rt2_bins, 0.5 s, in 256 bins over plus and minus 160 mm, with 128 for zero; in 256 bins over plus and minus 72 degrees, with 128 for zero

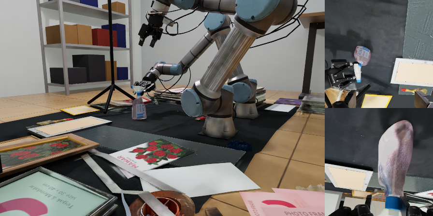R 516 187 155, -5 86 -51, -99 -10 -7, 46. L 371 289 411, 47 2 -88, -3 100 1, 88. Camera -374 1227 327, 56 -81 -19, -82 -57 0

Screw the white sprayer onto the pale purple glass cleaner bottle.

0 125 125 128 129 128 87 240 128 128 128 128 128 128 0
